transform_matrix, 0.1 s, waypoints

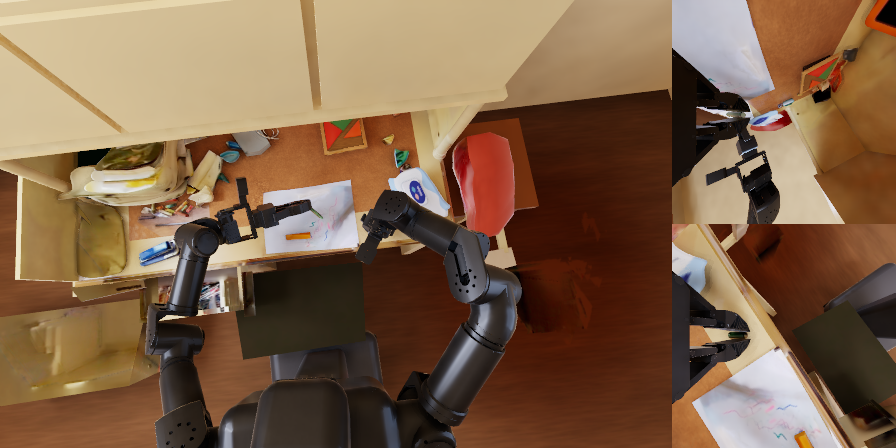R 454 -230 20, 0 0 -100, 55 83 0, 12. L 542 -31 108, 19 -96 -21, -43 -27 86, 10. Camera 279 -84 1187, 18 -2 -98, -13 -99 0
right matrix: -0.832 0.554 0.004 0.454 0.554 0.832 0.002 -0.230 -0.002 0.004 -1.000 0.020; gripper: 0.012
left matrix: 0.881 -0.434 0.186 0.542 0.071 -0.269 -0.961 -0.031 0.467 0.860 -0.206 0.108; gripper: 0.010

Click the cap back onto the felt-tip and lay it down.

right matrix: -0.932 0.354 0.083 0.456 0.357 0.934 0.019 -0.210 -0.071 0.047 -0.996 0.035; gripper: 0.000
left matrix: 0.888 -0.417 0.197 0.540 0.082 -0.277 -0.957 -0.034 0.453 0.866 -0.212 0.104; gripper: 0.000
